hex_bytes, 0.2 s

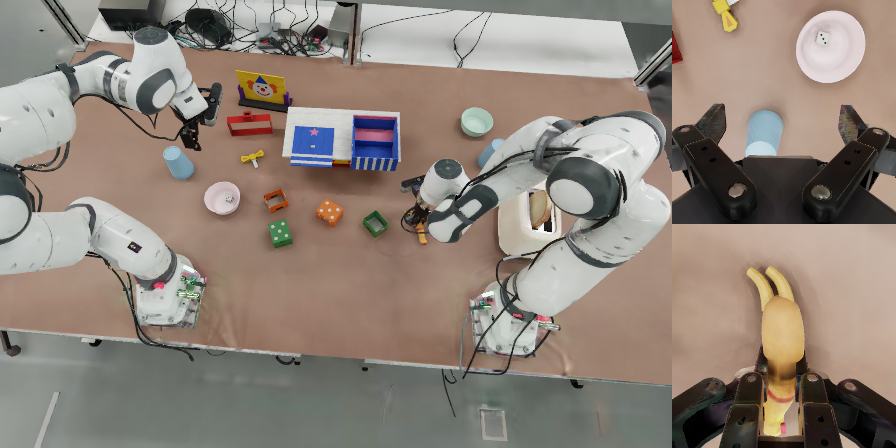R 302 1171 517, 0 100 0, 94 0 35, 16. L -383 925 682, -1 100 0, -6 0 -100, 85. Camera 1190, 2 92 40, 100 -2 0

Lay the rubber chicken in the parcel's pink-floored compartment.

8257F9648803807827FF8800800800800800800000
